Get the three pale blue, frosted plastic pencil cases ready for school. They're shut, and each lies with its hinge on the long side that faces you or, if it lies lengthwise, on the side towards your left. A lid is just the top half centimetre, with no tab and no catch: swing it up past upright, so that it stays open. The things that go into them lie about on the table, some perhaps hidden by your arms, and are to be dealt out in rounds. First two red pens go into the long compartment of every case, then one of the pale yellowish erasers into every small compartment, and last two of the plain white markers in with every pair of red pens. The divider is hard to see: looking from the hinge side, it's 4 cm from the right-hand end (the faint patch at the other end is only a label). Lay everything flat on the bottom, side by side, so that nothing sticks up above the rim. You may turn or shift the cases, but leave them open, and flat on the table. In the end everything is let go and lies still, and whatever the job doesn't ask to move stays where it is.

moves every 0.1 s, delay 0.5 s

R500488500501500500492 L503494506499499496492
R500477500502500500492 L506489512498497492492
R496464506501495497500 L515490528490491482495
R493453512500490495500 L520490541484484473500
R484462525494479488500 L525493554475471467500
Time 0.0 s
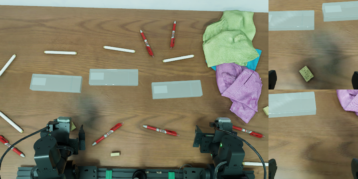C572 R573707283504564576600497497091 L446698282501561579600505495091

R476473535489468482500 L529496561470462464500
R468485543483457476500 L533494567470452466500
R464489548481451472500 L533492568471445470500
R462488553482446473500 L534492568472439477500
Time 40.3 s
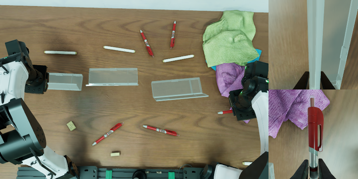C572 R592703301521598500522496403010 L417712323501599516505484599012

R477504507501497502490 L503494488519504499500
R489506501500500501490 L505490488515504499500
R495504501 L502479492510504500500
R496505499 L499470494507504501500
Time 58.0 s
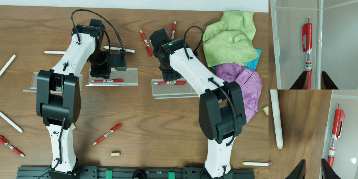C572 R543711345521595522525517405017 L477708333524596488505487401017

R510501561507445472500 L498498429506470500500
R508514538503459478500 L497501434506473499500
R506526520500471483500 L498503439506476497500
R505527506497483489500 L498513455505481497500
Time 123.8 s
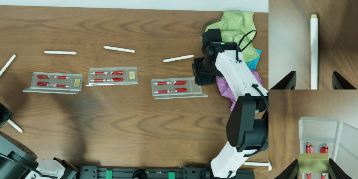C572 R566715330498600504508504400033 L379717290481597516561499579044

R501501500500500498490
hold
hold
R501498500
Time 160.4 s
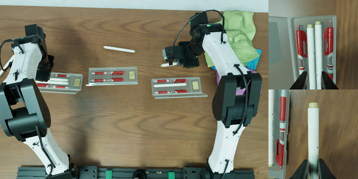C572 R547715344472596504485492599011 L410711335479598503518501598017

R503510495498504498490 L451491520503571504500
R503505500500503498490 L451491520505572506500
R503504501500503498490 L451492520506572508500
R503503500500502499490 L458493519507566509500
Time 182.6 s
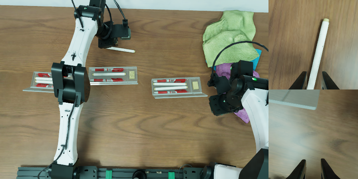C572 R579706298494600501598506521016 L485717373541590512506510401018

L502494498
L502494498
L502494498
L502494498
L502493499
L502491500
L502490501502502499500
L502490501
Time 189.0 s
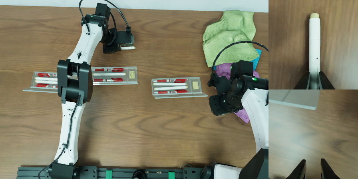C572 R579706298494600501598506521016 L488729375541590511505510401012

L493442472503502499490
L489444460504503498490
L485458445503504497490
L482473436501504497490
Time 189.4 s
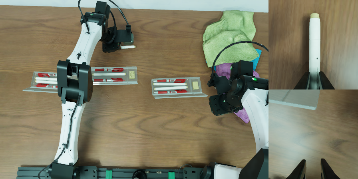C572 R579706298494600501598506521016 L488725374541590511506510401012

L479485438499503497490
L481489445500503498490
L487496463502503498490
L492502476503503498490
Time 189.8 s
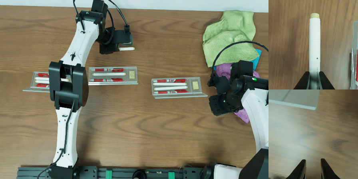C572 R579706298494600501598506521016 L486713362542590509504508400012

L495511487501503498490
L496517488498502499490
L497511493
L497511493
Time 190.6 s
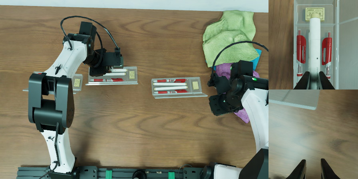C572 R579706298494600501598506521016 L479716341544590503502503400012

L495506494
L495506494
L495506494
L495506494
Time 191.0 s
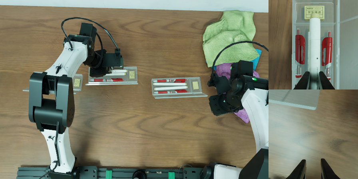C572 R579706298494600501598506521016 L479717341544590503502503400012

L495506494
L495506494
L495506494
L496504495
L497501498
L498499499
L498499500
L498499500
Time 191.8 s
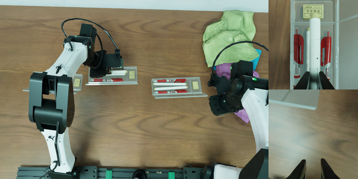C572 R579706298494600501598506521016 L479718340543590502502501400012

L498499500
L498499500
L499499500
L498498500
L498498500
L499498500
hold
L499498500
L499498500
L499498500
L499498500
L499497506502501500490
L498495513504501500490
L498500513504501500490
L498505513503501500490
L499513506499501501490
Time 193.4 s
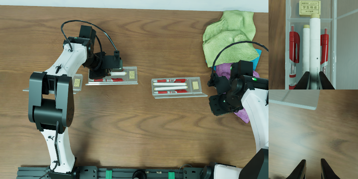C572 R579706298494600501598506521016 L478719340543590502502501400012

L499517500497501501490
L499514501
L499510503
L500508501499499500490
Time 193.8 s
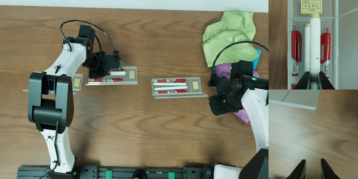C572 R579706298494600501598506521016 L478720341543590503501503400012

L500509500
L500508499497499500490
L500507498497499500490
L500506499
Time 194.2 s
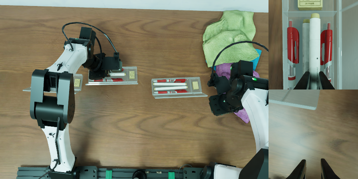C572 R579706298494600501598506521016 L477723341543590501500501400012

L499504499
L500504499
L500504499
L500504499
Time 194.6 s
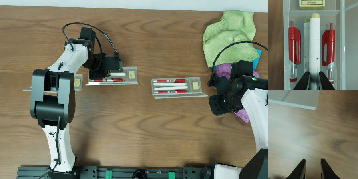C572 R579706298494600501598506521016 L477725341543590501500501400012

L500504499
L500504499
L500503500
hold
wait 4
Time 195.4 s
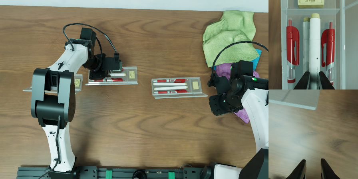C572 R579706298494600501598506521016 L477726341543590500500500400012

hold
hold
hold
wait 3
L500500500500500500514
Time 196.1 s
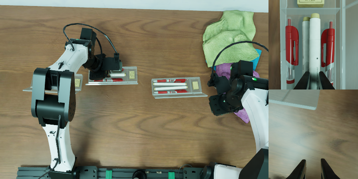C572 R579706298494600501598506521016 L477726341543591500501500400012

L500500500500500500505
L500482506504500500500
L500464511507500500500
L495446505505495501500
L489432498504490503500
L475429479499477507500
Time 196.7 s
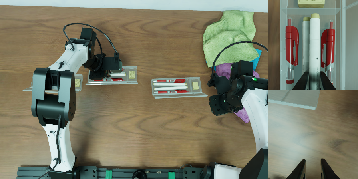C572 R579706298494600501598506521016 L477726341543590500501499400017

L463434465495467510500
L450453449490453512500
L443474439486444513500
L444490440485441513500
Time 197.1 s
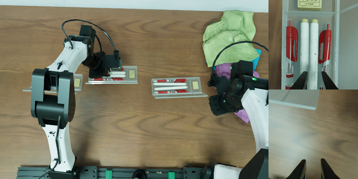C572 R579706298494600501598506521016 L476718339542591498505495400017

L448496443487441513500
L460501458491453511500
L471505469494463509500
L484510481495478506500
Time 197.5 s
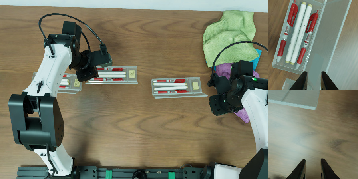C572 R579706298494600501598506521016 L465701329533594505537491408017

L491514487496488504500
L495510493498495503500
L497508493499497502500
L498507494499499501500
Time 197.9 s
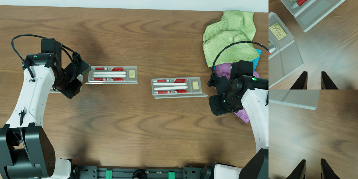C572 R579706298494600501598506521016 L449700314520598506581487443017

L500507493499501500500
L500506493
L501505493
L501504494
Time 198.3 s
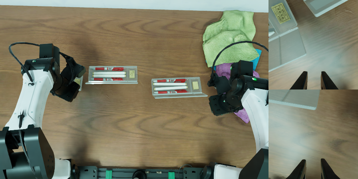C572 R579706298494600501598506521016 L447703311516599504588487455017

L501504494
L501504494
L501504494
L501504494
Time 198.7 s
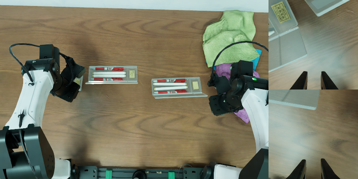C572 R579706298494600501598506521016 L447704311516599504589487456017

L501504494
L500502496
L500499498
hold
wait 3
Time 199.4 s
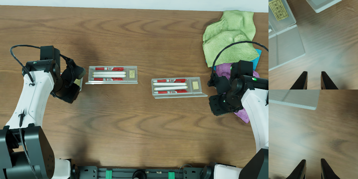C572 R579706298494600501598506521016 L447705310516599503589486456017

hold
L500498500
L500498500
L500498501
L500498501
L500497501
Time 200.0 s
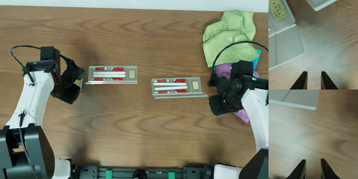C572 R579706298494600501598506521016 L447705310516599502588486455017

L500497501
L500497501
L500497501
L500497501
L500498501
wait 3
R500500500500500500540 L500499500501500501540
R500500500500500500540 L500499500501500501540
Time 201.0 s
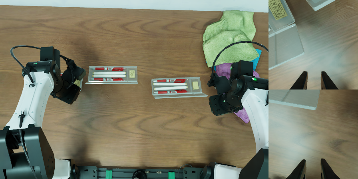C572 R579706298494600501598506521016 L447705310516599503588487455017

R500500500500500500533 L500500500500500500534
R500500500500500500515 L500501499499500500515
R500500500500500500507 L500502499499500500507
L500502499
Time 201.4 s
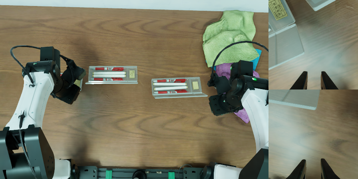C572 R579706298494600501598506521037 L447705310516599504588487455036

L500502499
L500502499
L500502499
L500502499
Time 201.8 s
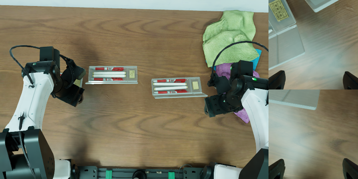C572 R579706298494600501598506521070 L447704310516599505588488455070

hold
hold
hold
hold
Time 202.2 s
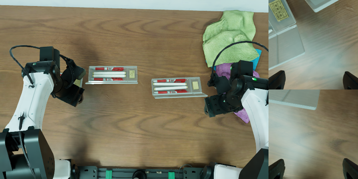C572 R579706298494600501598506521070 L447704310516599505588488455070

hold
hold
hold
hold
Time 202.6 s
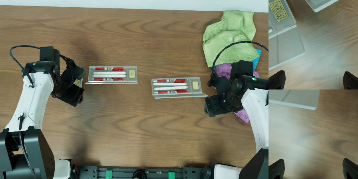C572 R579706298494600501598506521070 L447704310516599505588488455070

hold
hold
hold
hold
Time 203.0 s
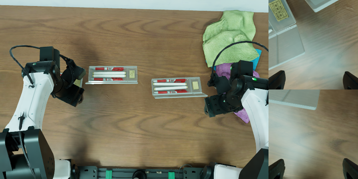C572 R579706298494600501598506521070 L447705310516599504588488455070

done
